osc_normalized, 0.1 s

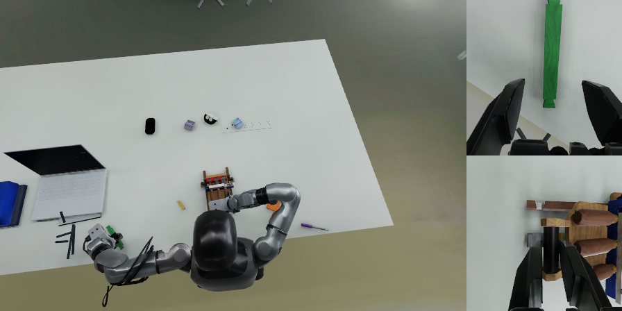R 188 9 98, 6 48 -88, 99 9 11, 14. L 88 471 48, 20 16 -97, 62 -79 0, 55. Camera 24 -35 1083, 38 -3 -93, -7 -100 0

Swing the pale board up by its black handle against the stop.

[0.059, 0.004, 0.086, -0.004, -0.042, 0.006, 1.00, 0.000, 0.000, 0.000, 0.000, 0.000, 0.000, -0.36]
